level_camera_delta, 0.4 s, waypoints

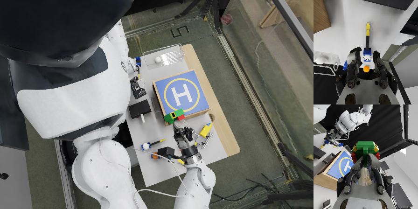R 81 717 126, -39 -13 91, 52 -85 10, 10. L -155 1001 394, 1 100 1, -87 2 -50, 33. Camera 1072, 0 96 27, 100 0 0

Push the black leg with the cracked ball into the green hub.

R500500500500500500490 L500553498500500500499
